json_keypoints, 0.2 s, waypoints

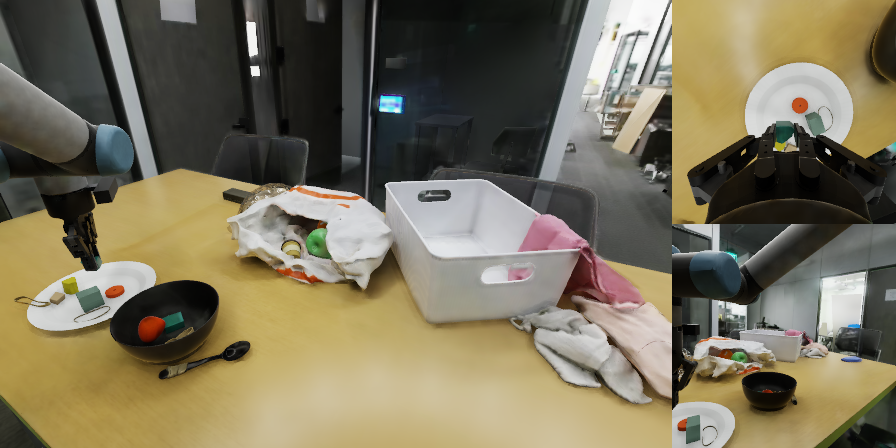R 474 381 81, -1 0 -100, -69 -72 1, 27. Camera 115 -322 454, 83 34 -44, 37 -93 0
{"arm": {"points": [475.3, 380.8, 201.1, 490.2, 397.8, 81.0, 457.4, 363.8, 81.3]}}

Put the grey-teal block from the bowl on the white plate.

{"arm": {"points": [475.8, 386.9, 196.9, 481.2, 395.1, 76.8, 467.0, 380.4, 76.9]}}
